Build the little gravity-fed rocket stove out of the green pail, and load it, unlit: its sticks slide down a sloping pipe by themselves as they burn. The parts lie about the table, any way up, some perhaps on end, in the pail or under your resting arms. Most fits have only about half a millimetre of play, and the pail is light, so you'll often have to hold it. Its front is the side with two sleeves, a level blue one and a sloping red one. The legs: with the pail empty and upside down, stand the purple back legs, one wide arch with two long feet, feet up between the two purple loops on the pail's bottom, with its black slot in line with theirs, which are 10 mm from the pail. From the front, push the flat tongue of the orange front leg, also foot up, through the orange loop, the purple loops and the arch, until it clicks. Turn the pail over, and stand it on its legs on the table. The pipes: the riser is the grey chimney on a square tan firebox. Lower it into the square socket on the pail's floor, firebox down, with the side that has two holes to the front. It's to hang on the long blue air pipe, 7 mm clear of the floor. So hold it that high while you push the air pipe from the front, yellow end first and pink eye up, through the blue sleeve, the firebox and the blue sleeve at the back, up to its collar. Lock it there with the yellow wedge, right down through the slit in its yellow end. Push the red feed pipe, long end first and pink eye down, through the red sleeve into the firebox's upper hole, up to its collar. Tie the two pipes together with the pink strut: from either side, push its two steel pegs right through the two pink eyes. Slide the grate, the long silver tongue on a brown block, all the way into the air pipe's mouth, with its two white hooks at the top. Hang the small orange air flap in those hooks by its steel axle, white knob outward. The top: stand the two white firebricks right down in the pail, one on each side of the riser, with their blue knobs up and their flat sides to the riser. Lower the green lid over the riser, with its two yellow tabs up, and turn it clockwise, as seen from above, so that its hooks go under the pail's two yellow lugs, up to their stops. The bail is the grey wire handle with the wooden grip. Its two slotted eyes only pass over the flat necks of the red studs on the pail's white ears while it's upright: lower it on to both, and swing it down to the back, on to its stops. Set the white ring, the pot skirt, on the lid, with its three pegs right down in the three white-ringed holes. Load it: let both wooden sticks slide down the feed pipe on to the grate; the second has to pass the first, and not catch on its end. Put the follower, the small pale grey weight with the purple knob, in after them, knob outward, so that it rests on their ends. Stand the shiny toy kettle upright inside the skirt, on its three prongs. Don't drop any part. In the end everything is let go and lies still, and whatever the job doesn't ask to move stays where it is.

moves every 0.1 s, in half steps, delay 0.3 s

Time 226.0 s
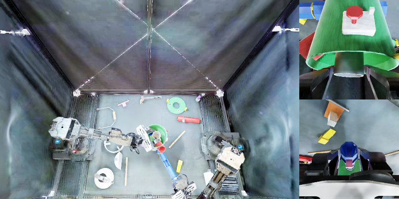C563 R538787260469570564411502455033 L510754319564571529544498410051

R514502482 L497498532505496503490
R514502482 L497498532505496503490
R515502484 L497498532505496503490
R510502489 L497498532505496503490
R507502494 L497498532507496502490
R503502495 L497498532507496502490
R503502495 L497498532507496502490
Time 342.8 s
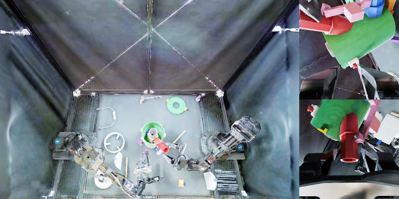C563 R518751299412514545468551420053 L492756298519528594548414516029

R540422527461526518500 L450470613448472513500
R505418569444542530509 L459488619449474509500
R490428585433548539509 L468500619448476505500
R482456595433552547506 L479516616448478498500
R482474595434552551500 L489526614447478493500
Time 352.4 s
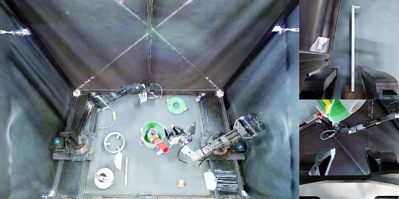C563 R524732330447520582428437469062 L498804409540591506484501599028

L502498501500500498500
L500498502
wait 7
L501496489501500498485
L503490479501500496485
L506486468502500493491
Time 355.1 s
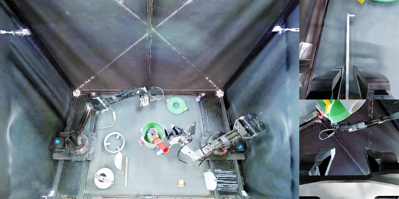C563 R524732330447520582428437469062 L502804402545589508482500598014

L517498484
L517498484
L517498484
L517498484
L517498484
L517498484
L513498485
L508500490
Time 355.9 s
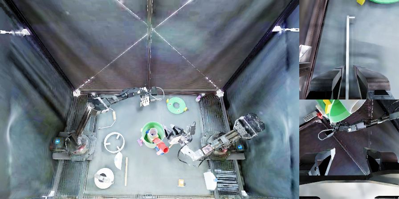C563 R524732330447520582428437469062 L503804402545589507483500599014

L503500495
hold
hold
L501500498498500500487
L501500498498500500487
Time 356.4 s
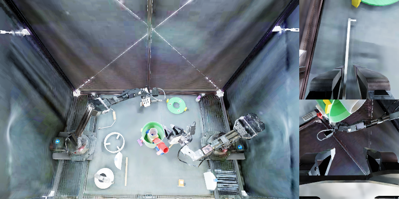C563 R524732330447520582428437469062 L504804400545589507484500599014

hold
hold
hold
hold
hold
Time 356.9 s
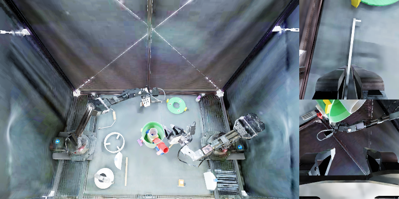C563 R524732330447520582428437469062 L505804400545589506484501599003

L502480491
L502458483
L504418466499488502498
L509382452497476503498
L513360443498464500498
L515356443498458500498
L513356445501452498498
L512356448505450497498
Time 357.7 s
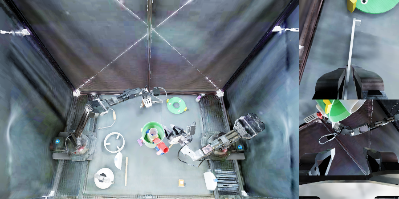C563 R524732330447520582428437469062 L505794394540591507472505596003

L510356450508446490498
L510356448509444485498
L508356449510442481498
L508356449511440477498
L507358447511436469498
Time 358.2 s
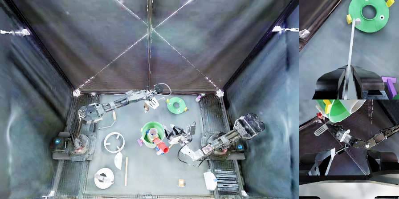C563 R524732330447520582428437469062 L509769381535591521435507576003

L508360449511432462498
L509362444510430450498
L507366443509428444498
L503390454508442449498
L501412469508458459498
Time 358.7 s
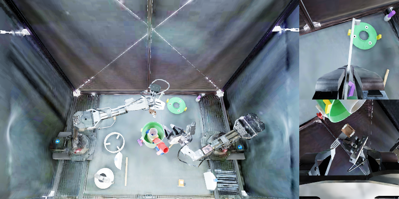C563 R524732330447520582428437469062 L513741367536581546407525528003

L496432484506468468498
L493444489505472472498
R499480496494502510500 L492454494507480478498
R496460493488504519500 L495462495506486482498
R496446491484504527500 L494470499505494488498
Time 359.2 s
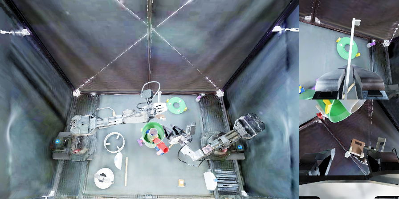C563 R524732330447520582428437469062 L515727358539569561415553495003

R498440492482504529500 L491476506505498495498
R488452509484502527500 L490482509
R476464529487502522500 L490486509
R480480526491502515500 L490486509
R490486517496502507500 L490486509
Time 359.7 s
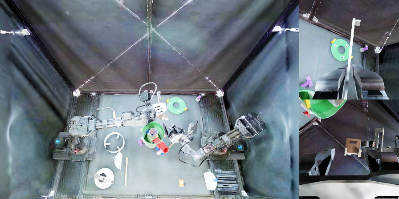C563 R523723329446520582439424478062 L516724356541566563420559491003

R496494501 L490486509
R498496499 L490486509
R499496496 L492490508
R499496496 L493496506
R499496496 L497500503
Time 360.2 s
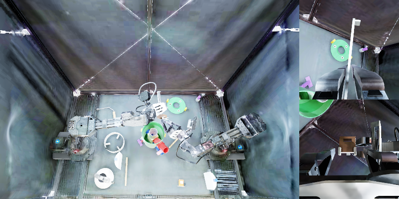C563 R520721333446520582443420482062 L515723356542565564420560491003

R498496499 L497502503
R498496499 L497502503
L497502503
L497500503
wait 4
R492506508504506501492
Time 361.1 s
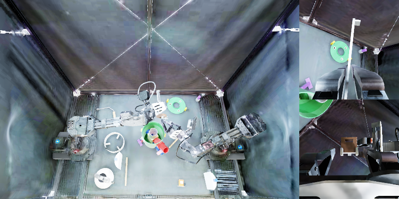C563 R520720333446520582443420482062 L515721357542564564420560492003

R482512517507510502492
R475516523509512502494
R478516526509512502500
R483512523506510501500
R486508520504506499500
R490506519
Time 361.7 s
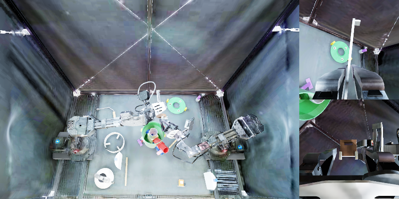C563 R516722336450516585443420482054 L515722357542564565420560492003

R490506519
R490506517
R492506516
R492506516
R495504512
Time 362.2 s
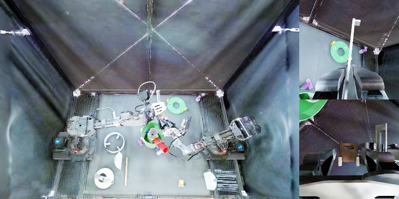C563 R514723339452515587443420482054 L515722357542564565420560492003

R498502507
R499504502
R499504502
R499504502
hold
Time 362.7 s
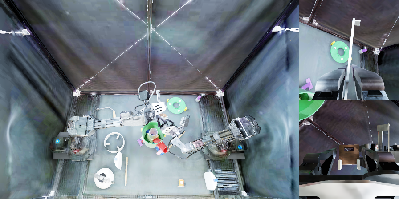C563 R513723341452515587443420482054 L515721357542564565420560492003

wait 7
R500500500500500500460
R500500498500500500460
R500500498500500500460
R500500500500500500460
R500500500500500500460
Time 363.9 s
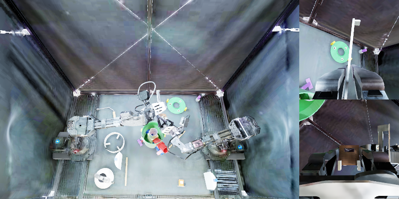C563 R513724341452514587443420482041 L515721357542564565420560492003

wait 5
L500500500500500500519
L500500500500498500519
L502502500500500500513
hold
hold
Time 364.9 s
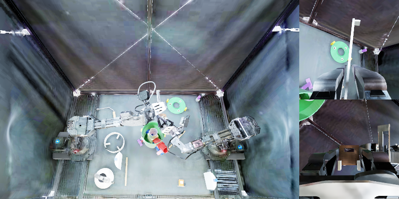C563 R513724341452514587443420482041 L514721357541564565420560492020

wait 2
L492490485
L485476473
L465452449500504502500
L453432427501512506500
L435432413506534515500
L423444412506552523500
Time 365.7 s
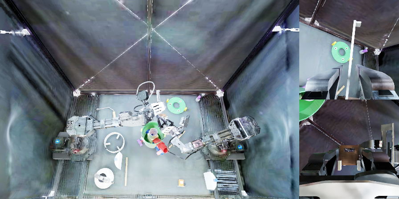C563 R513724341452514587443420482041 L512720355541564565420559492021

R509508471489502490490 L413480412507562529518
R519514444481504480490 L410512411510566533518
R537520407475502467490 L416544411510566531510
R552526386473500459490 L422562410510566531500
R566530383477500456490 L426578417511562528500
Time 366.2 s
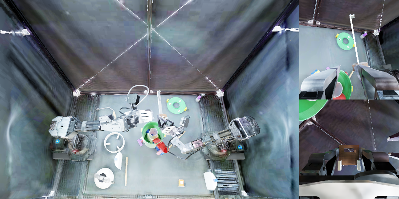C563 R514724340455519587440422486041 L496707338550568553414546522033

R576530389481498457490 L428586419511560526500
R581534394488494458490 L431596422510558524500
R582538397492492459490 L434600424510556522500
R580544400496488460490 L436602425512554522500
R581548402501486461490 L437604427511554520500
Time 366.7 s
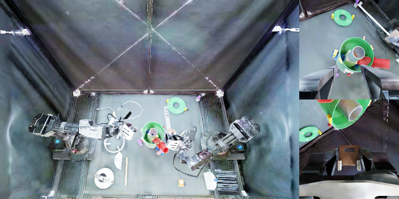C563 R527730317465545582419442497041 L478718320558575533428527564038

R575558403504482464490 L436604425511554520500
R572568406508480465490 L436604425511554520500
R560582411511476469490 L434602424511554518500
R553588415513476470490 L432600424511554518500
R540598418514474474490 L441584436510546516500
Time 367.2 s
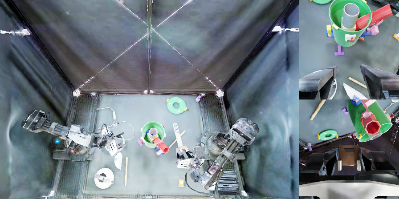C563 R544742294471555578406469487041 L461739303558581513462512592038

R528604421515474478490 L452570448510538514500
R513608427514472482490 L461556458507530511500
R503610429515472484490 L464550462507526511500
R492610434513472486490 L472540470507520511500
R482606436512474491490 L480532476506516509500
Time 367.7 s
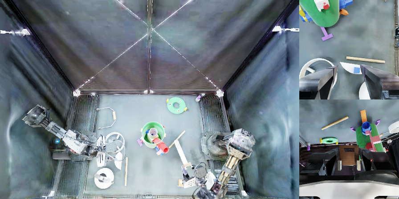C563 R550761276466553578406487468041 L449752292554584501492505600038

R480582451509478494490 L490526484504508507500
R481562465505484497490 L496522491504504507500
R483544480504488499490 L498518492503502505500
R483536488504490499490 L499518494503502505500
R485520499502492500490 L499518494503502505500
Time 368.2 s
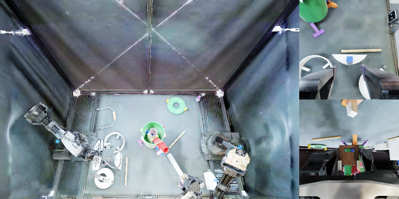C563 R546784263456549575413499450041 L444756287552585496503503600038

R488508509 L499518496501500506500
R492498510 L499518496503500505500
R499496511 L499518496503500505500
R502496508 L499518496504500507500
R504496507 L499518496503502505500
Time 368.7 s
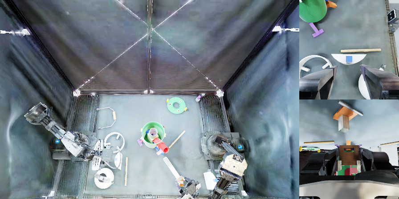C563 R543790262452548573416500445041 L444756287552585496504503600038

R506494507 L499518496504500507500
R506496507 L501518496503500505500
R504496507 L501518496503500505500
R504496507 L499518496503500505500
R506494507 L499518496504500507500
R506496507 L501518496504500507500
R504496507 L499518496503500505500
R504496507 L501518496503500505500
R505496505 L501516496503500505500
R505496505 L501516496503500505500
R504494507 L501516496503500505500
R504494507 L501516496503500505500
R505496505 L501516496503500505500
R505496505 L501516496503500505500
R504494507 L501516496503500505500
R504494507 L501516496503500505500
R505496505 L501516496503500505500
R505496505 L501516496503500505500
R504494507 L501516496503500505500
R501494512 L501516496503500505500
R500494516500502500490 L501516496503500505500
R497494521 L501516496503500505500
R495492522498504500490 L501516496503500505500
R498490515 L501516496503500505500
R500488510 L501516496503500505500
R501488506 L501516496503500505500
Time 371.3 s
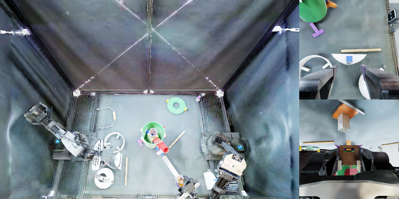C563 R541791264453548574416501446041 L444756287552585496504503600038

R503488505 L501516496503500505500
R503488505 L501516496503500505500
R503488505 L501516496503500505500
R503488505 L501516496503500505500
R503488505 L501516496503500505500
R503490505 L501516496503500505500
R503494503 L501516496503500505500
R502496501 L501516496503500505500
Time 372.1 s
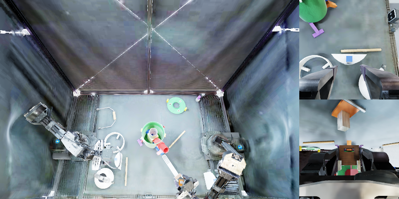C563 R541790265453548574416501446041 L444756287552585496504503600038

L501516496503500505500
L501516496503500505500
L501516496503500505500
L501516496503500505500
L501516496503500505500
L501516496503500505500
L501516496503500505500
L501516496503500505500
R496500507 L501516496503500505500
R491500513 L501516496503500505500
R488500517 L501516496503500505500
R486500518 L501516496503500505500
